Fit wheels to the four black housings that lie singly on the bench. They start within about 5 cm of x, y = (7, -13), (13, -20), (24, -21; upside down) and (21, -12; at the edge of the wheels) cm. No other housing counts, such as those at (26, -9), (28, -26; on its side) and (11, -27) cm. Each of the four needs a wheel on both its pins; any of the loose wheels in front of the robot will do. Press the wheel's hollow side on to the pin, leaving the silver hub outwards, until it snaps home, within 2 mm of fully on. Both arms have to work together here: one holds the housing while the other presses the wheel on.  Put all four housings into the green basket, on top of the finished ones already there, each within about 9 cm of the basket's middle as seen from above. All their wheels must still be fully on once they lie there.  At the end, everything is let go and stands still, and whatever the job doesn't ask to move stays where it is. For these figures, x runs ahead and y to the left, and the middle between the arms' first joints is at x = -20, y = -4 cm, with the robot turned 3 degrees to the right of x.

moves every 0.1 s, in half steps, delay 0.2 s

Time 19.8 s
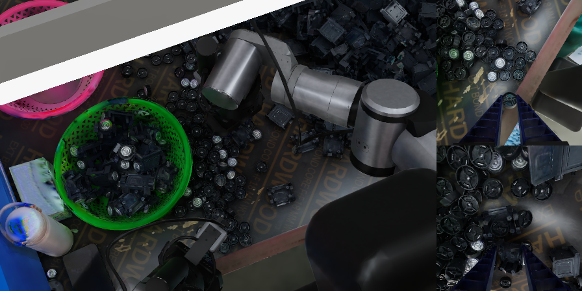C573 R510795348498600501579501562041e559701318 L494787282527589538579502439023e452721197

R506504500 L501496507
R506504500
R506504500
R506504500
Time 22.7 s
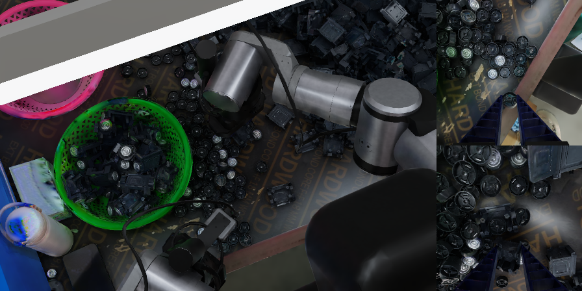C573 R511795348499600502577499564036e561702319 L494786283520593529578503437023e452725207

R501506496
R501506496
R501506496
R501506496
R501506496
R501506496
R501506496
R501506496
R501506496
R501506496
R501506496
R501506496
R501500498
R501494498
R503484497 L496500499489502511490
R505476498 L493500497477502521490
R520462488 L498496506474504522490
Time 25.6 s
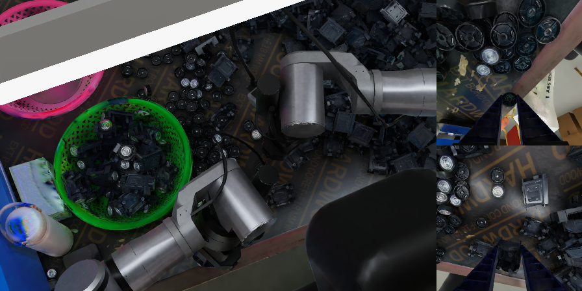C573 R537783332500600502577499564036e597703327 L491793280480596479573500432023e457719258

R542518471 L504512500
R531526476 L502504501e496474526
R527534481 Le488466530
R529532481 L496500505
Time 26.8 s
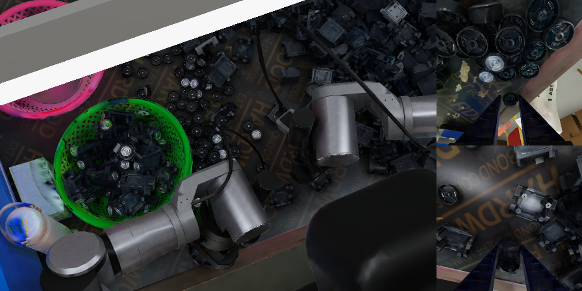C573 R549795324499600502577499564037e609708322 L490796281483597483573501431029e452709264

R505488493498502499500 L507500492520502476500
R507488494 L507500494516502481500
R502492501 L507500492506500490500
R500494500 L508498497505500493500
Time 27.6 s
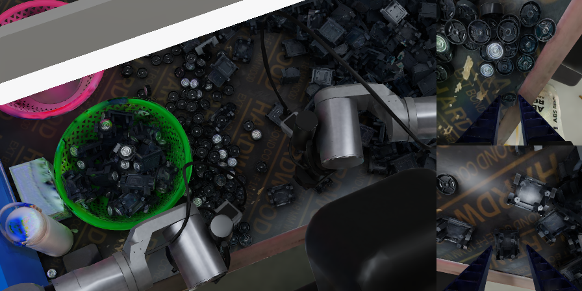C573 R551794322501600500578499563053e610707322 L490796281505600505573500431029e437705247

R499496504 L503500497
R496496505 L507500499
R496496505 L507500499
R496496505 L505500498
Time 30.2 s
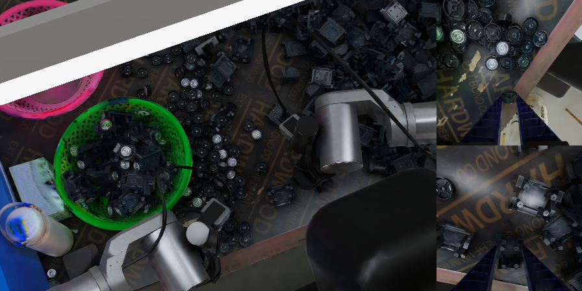C573 R551797321499600502578500562040e611708321 L491789281515598510581493442023e432700240

R488446502488512513490 L512474513501486492490
R484450509484518517490 L514476512501486492490
R476454506478522522490 L514476514500486494490
R473458509478524522490 L516478513499486491490
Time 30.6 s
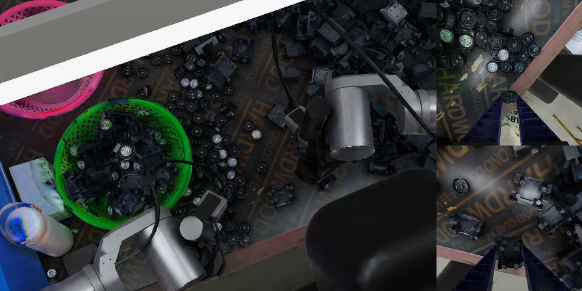C573 R550787321493600495582508557040e614704322 L494784283520597512587488451023e431698239

R470460512478524522490e522502489 L517478516501488492490
R463464511478524522490e514510486 L517478517500488494490
R461468510477526521490 L517480516499486493490
R460470510476524523490 L518480520501486492490
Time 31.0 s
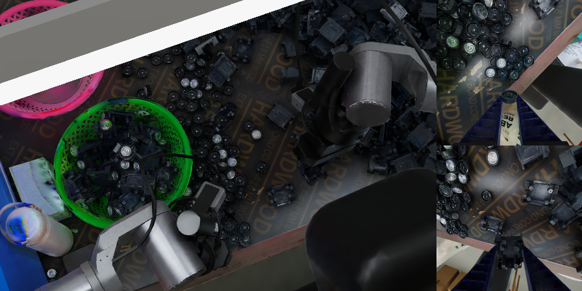C573 R543778322476595481587530540040e619703321 L497780285524596514590483460023e431698240

R458472513478524522490 L518482520501486492490
R456474513478524522490 L521484517501486492490
R454474512477524521490 L521484517501486492490e508514501
R456478513477524521490 L521484517499488491490
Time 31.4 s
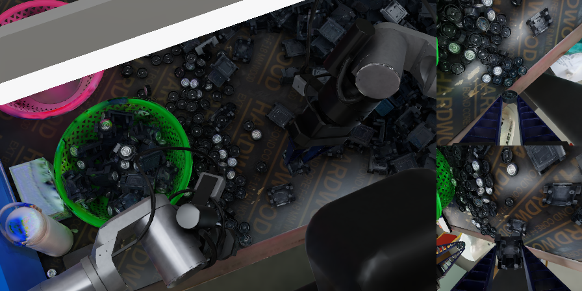C573 R533770324455584471585551516040e620705319 L501776290528594517593477471023e431699241

R454478512478524522490 L519486516499486491490
R454482512477524521490 L518486520500486494490
R452482511476524523490 L520486521500486494490
R456484513477524521490 L520486521501486492490
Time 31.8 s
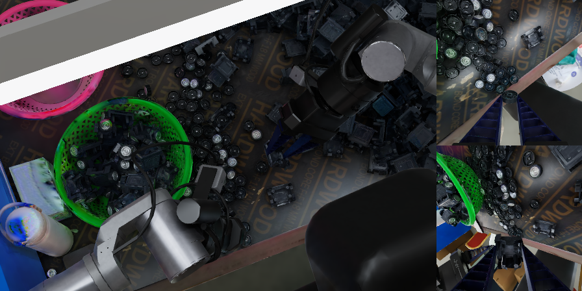C573 R525766326439572467578563495040e620709316 L505773293532593520594472480023e432701241

R459486511477524521490 L517488522501486492490
R466490510480520518490 L517490522499486491490
R476496506483518515490 L519488523499486493490
R488498504455534495490e500520478 L520488521499486493490
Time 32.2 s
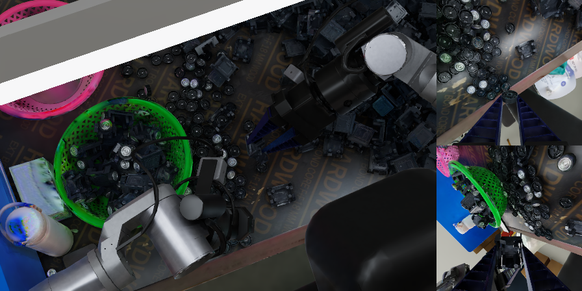C573 R516762328424556468564571471040e617714313 L509770297535591523594467489023e434702243

R498502499422550473490 L517488522501488492490
R500500500414554468490 L516490526501486492490
R501502498414552468490 L516490524500486494490
R501506492412552467490 L518490525500486494490
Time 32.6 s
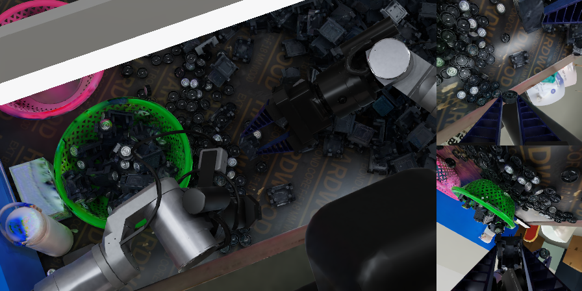C573 R513761330419550470554544428040e618717310 L513768301538589526592461499023e435704244

R503506493412552467490 L516492524501486492490e514520503
R502506490414550468490e516502487 L514492525499486491490e514520501
R502508490414550468490e515502489 L513494522499486493490
R500500496414552468490 L514492525499486493490
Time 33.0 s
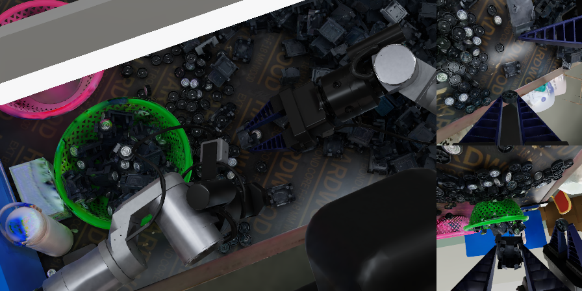C573 R513761330419550470520475405040e621716309 L517766306540586531589456508023e438707246

R501502496414552468490 L514494525499486493490
R500504489418550469490 L509494527500486494490
R500504489428544471490 L506494524500488494490
R499502491450528480490 L503496519500490494490
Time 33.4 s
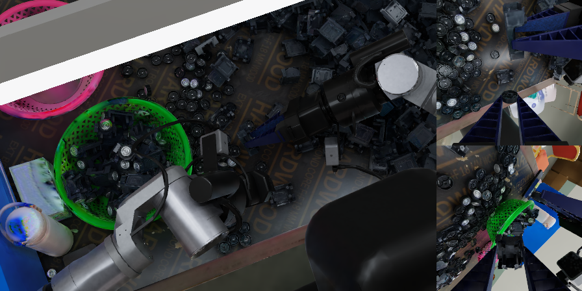C573 R513761330418549470475422442040e624714309 L519764311541584534585451517023e440710247

R499504493480510492490e498502499 L502498516500492496490
R500504494e498508495 L501498513500492496490
L501498513500492496490
L499498513500494496490
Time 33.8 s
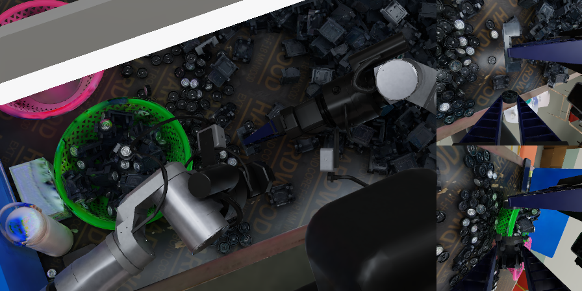C573 R514762329419550470457414473040e626712310 L520763315542583537582448523023e441711247

L499498513500492496490
L497500512500492496490
L499500508501494498490
L499500504
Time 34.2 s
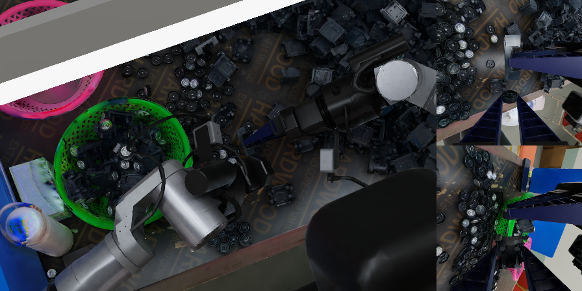C573 R514762329419550470457414473040e626712310 L520763317543581539579445527023e442712247

hold
hold
hold
L499500504
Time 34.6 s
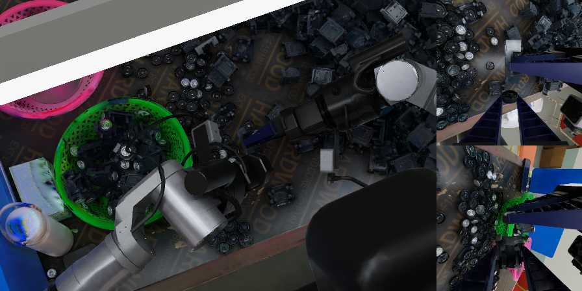C573 R514762329419550470457414473040e626712310 L520763318542581540578445529023e442712247

L494500509
L491500518
L491498522
L493496517
L495496513
L494496515
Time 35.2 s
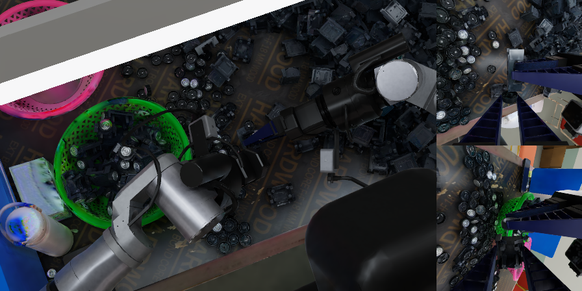C573 R514762329419550470457414473040e626712310 L518763321542581540578445529023e442712248

L493496517
L497496514
L494498515
L492498514
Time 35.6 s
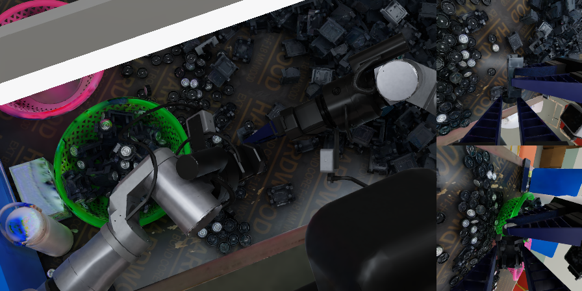C573 R514762329419550470457414473040e626712310 L517763323543581540578445529023e442711249

L495498513
L496498511
L494498509
R500500496 L494496509
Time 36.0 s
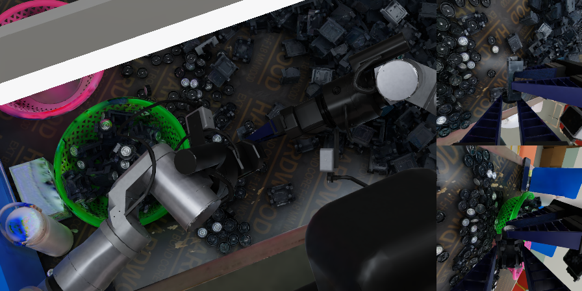C573 R513762330419550470457414473040e626712310 L517763324543581539578445529023e443711250

R500500496 L495496507
L495498507
L494498509
L494498509
L494498509
L494498509
L494498509
L494498509
L494496509
L494496509
L494494509
L494494510
L494494510
L492494510
L492494510
L494496510
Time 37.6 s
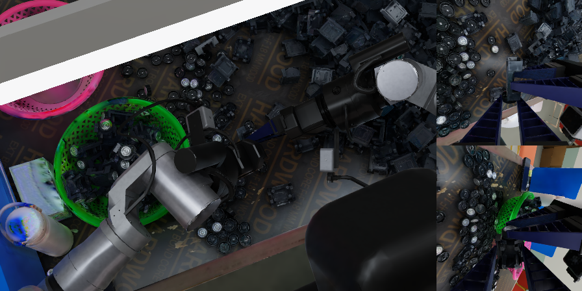C573 R513761330419550470457414473040e626712310 L517763324543581539578445529023e443711250

L495498507
L495498507
L495498507
L495498507
L495498507
L495498507
L496498505
L497498503
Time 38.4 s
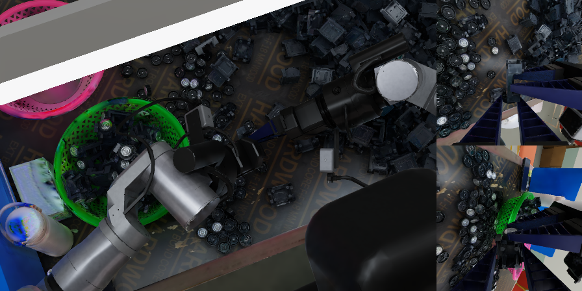C573 R513761330419550470457414473040e626712310 L517762324543581540578445529023e443711250

L497498503
L499498504
L499498504
L497498503
L497498503
L499498504
L499498504
L497498503
L499500502
L501502498
L501502498500500500514
L501500498500500500508
L500500500
R500500506
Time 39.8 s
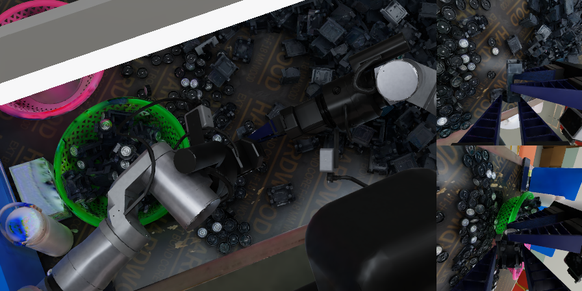C573 R513761329419550469457414473040e626712310 L517762325542581540578445529029e442711250

R500500506
R500500504
R500500504 L506498485499500497509
R500500504 L509494471499500497509
R500500504 L504500452504508506506
R500500504 L498506441510516513500
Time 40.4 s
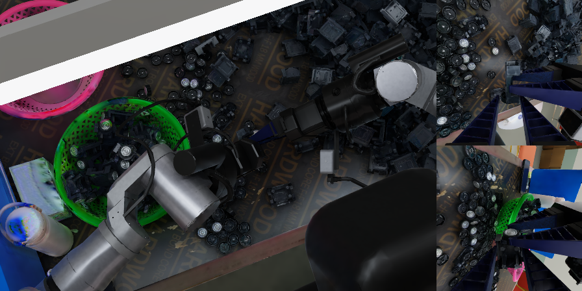C573 R513762329419550469457414473040e626712309 L517762323543581541578444529037e442710249

R500500504533480513490 L489518435513522516491
R500500504566460524490 L483524439514524519490
R501496509571458528490 L478532446516524519494
R500494511571458528490 L479534451517526517500
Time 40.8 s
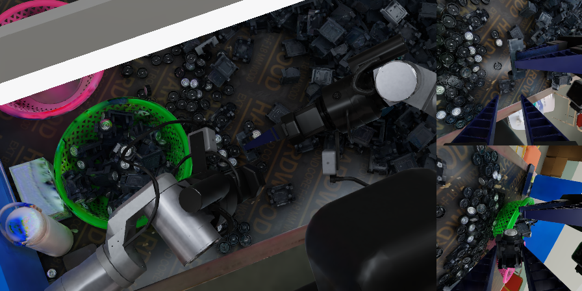C573 R513762328419550468467418454040e625714309 L514763314539581543586451515034e438710242

R500496511572458529490 L474538451514526519500
R500496511572458529490 L473540455514524519500
R501496509571458526490 L474542457516524519500e492498445
R498496510573458527490 L474544457516526519500e494498444
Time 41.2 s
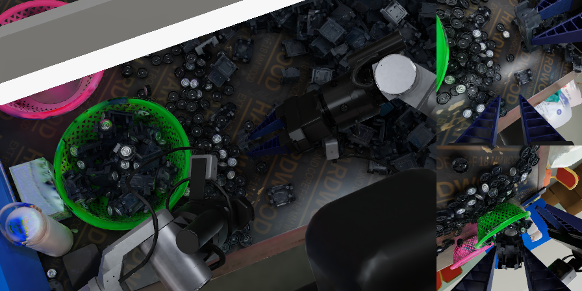C573 R513762328419550468506454412040e622717307 L508770305535580548593464492031e434707232

R497492512571460528490e476516495 L477544461512524518500
R498494510561464525490e478514496 L478542468511520515500
R498494510542476519490 L486532475509514510500
R498494510519490507490 L489530478507512509500
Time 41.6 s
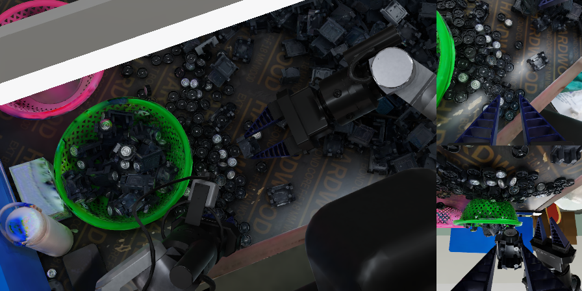C573 R514762328420551469541508409040e618720307 L502778299533579552594480471031e432706222

R499494508 L493528484507512509500
R499494508 L493526484505510509500
R501496507 L496520488503508508500
R501496507 L496516488502506505500
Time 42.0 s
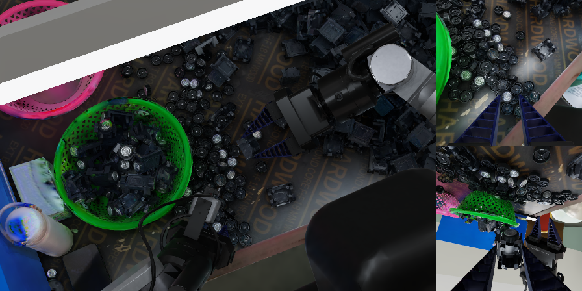C573 R513762328420550469547522415040e617721307 L500783297532577555592490461031e432706218

R501496507 L499514491503506503500
R501496507 L501516492504508506500
R501496507 L501516492504508506500
R500496506 L504514491503506503500
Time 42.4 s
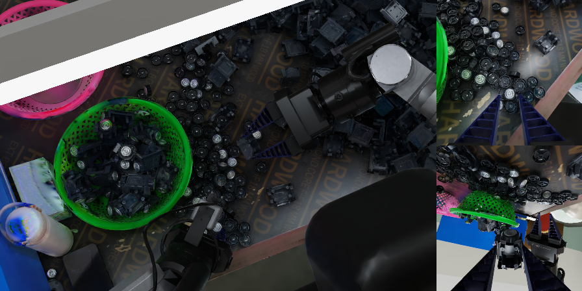C573 R513762328420550469547522415040e617720307 L498786296530577556590497456031e433707216

R499498504 L501514492501504503500
L505508493
L504504495
L504502495
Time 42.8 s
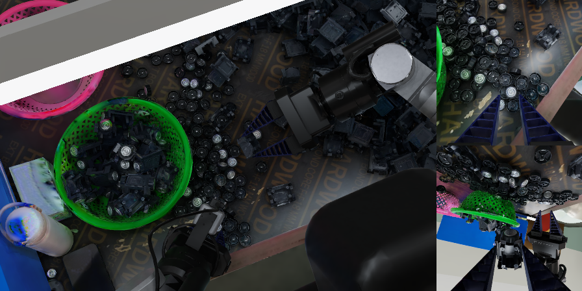C573 R513762329419550469547522414040e617720307 L498788295530576557588500453031e433707215

L504502495
L504502495
L504502495
L504502495
L503502497
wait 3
